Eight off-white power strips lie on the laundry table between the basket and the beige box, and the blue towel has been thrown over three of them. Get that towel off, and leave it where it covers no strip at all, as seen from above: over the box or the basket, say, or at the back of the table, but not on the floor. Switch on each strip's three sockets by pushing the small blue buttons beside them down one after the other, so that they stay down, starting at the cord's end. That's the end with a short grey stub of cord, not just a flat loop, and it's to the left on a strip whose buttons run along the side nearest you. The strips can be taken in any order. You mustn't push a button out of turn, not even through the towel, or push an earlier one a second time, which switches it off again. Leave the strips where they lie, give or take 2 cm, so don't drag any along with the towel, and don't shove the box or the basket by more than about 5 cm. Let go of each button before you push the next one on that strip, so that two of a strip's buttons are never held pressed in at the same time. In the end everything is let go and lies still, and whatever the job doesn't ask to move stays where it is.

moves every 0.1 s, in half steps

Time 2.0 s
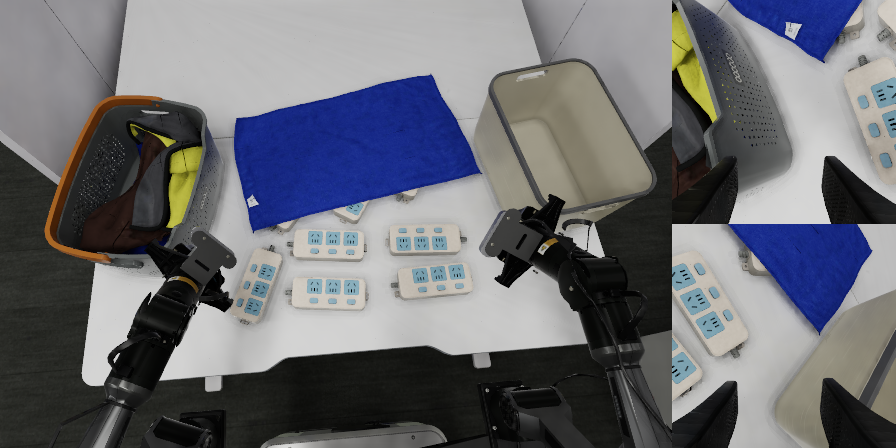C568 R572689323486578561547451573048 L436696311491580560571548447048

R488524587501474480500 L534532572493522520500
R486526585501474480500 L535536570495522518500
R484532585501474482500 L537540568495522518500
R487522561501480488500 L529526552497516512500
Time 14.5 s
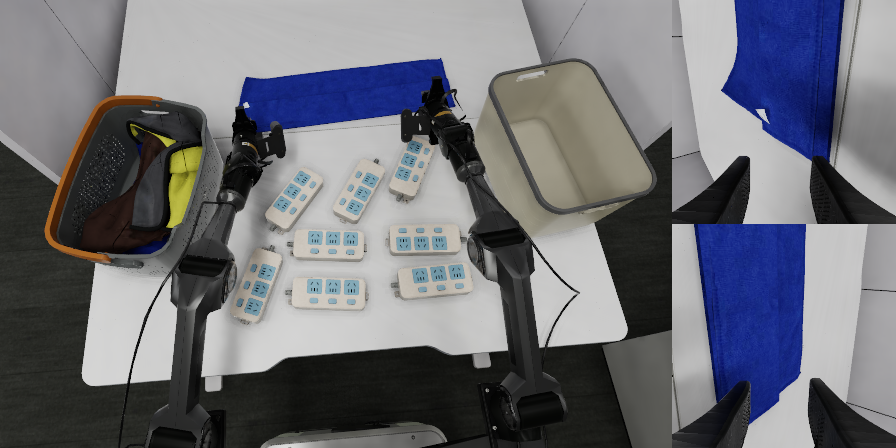C568 R553734425489553584494415552033 L440740411487554583507584447035

R502508496
R502508496
R502508496 L496498500
R506484466 L502474460
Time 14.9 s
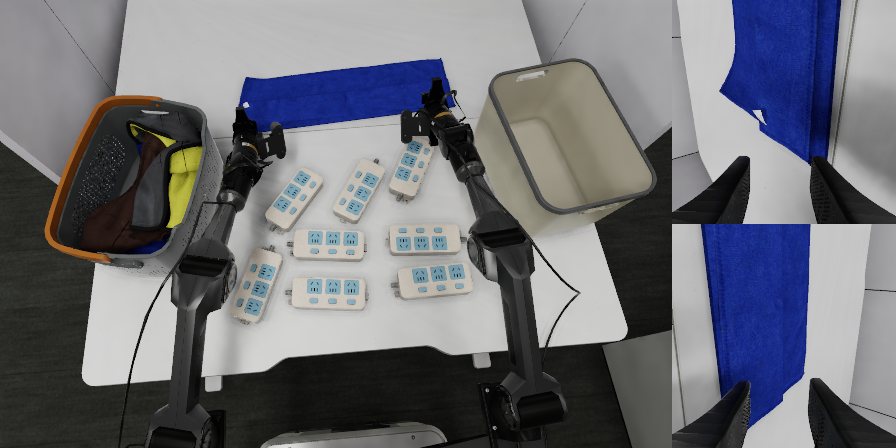C568 R553735423489554583493416554034 L440740410487555583508584446035

R506478462 L502474460
R509452436 L511450436
R503452444500506508466 L515432437494506502466
R496462452493514518466 L515424431484510501466
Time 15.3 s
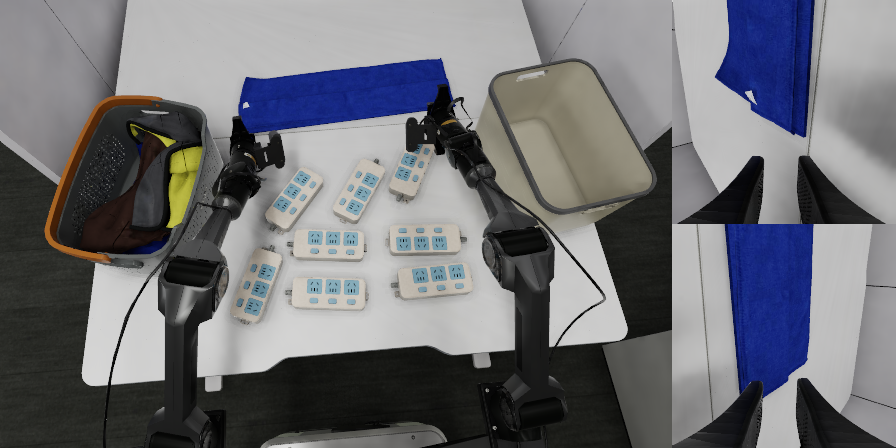C568 R555729414490555583495417555010 L441735400487558581508582443010

R492474470489516521480 L513428443478514505481
R491486472485518521500 L506452430472512505500
R494494468481520521500 L502476416468512506500
R494496468481520521500 L500494414466510506500
